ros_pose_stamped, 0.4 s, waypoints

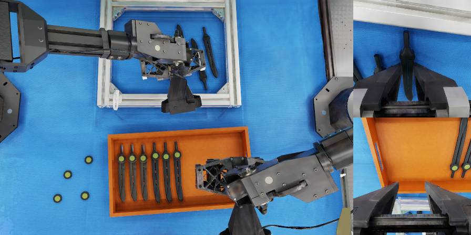R -143 -121 122, 12 -1 -99, -5 100 -2, 38. L 117 -3 13, 16 3 -99, -18 98 0, 12. Camera -162 16 787, 19 -4 -98, 1 -100 4
right_pose: {position: {x: -0.1433, y: -0.1207, z: 0.1225}, orientation: {x: -0.025, y: 0.998, z: -0.007, w: 0.061}}
right_gripper: {position: 0.0378}
left_pose: {position: {x: 0.1173, y: -0.0030, z: 0.0127}, orientation: {x: -0.089, y: 0.993, z: 0.006, w: 0.084}}
left_gripper: {position: 0.0120}

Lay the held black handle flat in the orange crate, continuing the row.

right_pose: {position: {x: -0.1433, y: -0.1209, z: 0.1225}, orientation: {x: -0.025, y: 0.998, z: -0.007, w: 0.061}}
right_gripper: {position: 0.0376}
left_pose: {position: {x: 0.1150, y: -0.0028, z: 0.1039}, orientation: {x: -0.100, y: 0.992, z: 0.008, w: 0.081}}
left_gripper: {position: 0.0000}
